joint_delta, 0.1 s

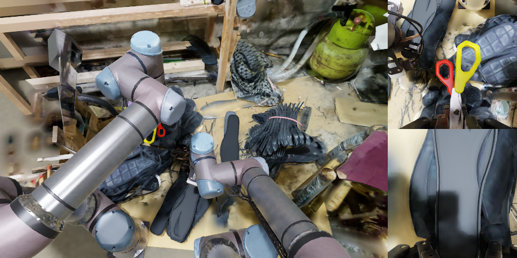R joints 106 -104 144 -129 -90 31, 251 -21 58, -1 0 -100, 26 97 0, 60. L joints 58 -105 105 -89 -90 -31, 390 146 308, -1 0 -100, 0 100 0, 17. Camera -90 -10 1001, 53 3 -85, 8 -100 2

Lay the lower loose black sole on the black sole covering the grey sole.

R411533423534498383460 L500500500500500500483
